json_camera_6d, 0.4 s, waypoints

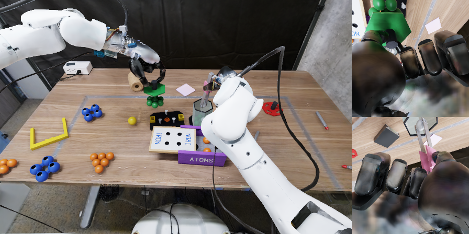R 120 -112 667, -39 19 90, -74 52 -42, 19, tips -19 -146 239, -19 -176 240, -3 -138 146, 20 -138 142, 36 -148 131. L -77 -118 654, 13 75 65, 64 -56 52, 17, tips -27 154 226, -29 180 227, -6 148 137, 11 154 131, 27 162 117. Camera 631, -1 -68 -73
{"right": {"position": [0.120, -0.112, 0.667], "rotation": [0.547, 0.835, 0.059, -0.743, 0.517, -0.424], "gripper": 0.019, "thumb": [-0.019, -0.146, 0.239], "index": [-0.019, -0.176, 0.240], "middle": [-0.003, -0.138, 0.146], "ring": [0.020, -0.138, 0.142], "little": [0.036, -0.148, 0.131]}, "left": {"position": [-0.077, -0.118, 0.654], "rotation": [-0.755, -0.345, 0.558, 0.642, -0.562, 0.521], "gripper": 0.017, "thumb": [-0.027, 0.154, 0.226], "index": [-0.029, 0.180, 0.227], "middle": [-0.006, 0.148, 0.137], "ring": [0.011, 0.154, 0.131], "little": [0.027, 0.162, 0.117]}}

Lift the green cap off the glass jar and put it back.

{"right": {"position": [0.124, -0.085, 0.697], "rotation": [0.541, 0.840, 0.047, -0.747, 0.506, -0.431], "gripper": 0.015, "thumb": [-0.019, -0.146, 0.239], "index": [-0.019, -0.177, 0.240], "middle": [-0.003, -0.138, 0.146], "ring": [0.020, -0.138, 0.142], "little": [0.036, -0.148, 0.131]}, "left": {"position": [-0.077, -0.118, 0.654], "rotation": [-0.754, -0.346, 0.559, 0.643, -0.561, 0.521], "gripper": 0.002, "thumb": [-0.027, 0.153, 0.227], "index": [-0.029, 0.179, 0.227], "middle": [-0.006, 0.148, 0.137], "ring": [0.011, 0.154, 0.130], "little": [0.027, 0.162, 0.117]}}
